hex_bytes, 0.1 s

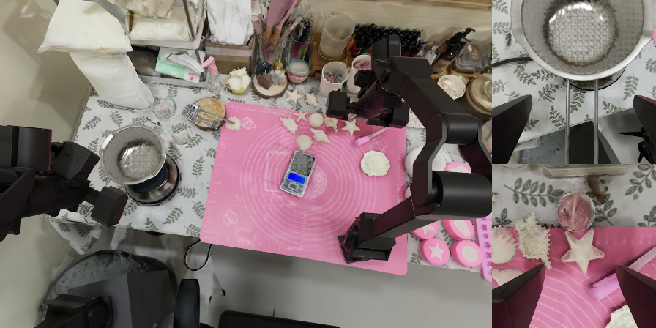R 284 685 351, 1 99 13, 98 1 -18, 61. L -296 571 143, 15 93 33, 91 0 -41, 86. Camera 742, -1 95 32, 100 1 0

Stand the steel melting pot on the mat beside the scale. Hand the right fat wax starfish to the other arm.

8027E67EA80780D7F44BC800800800800800800000
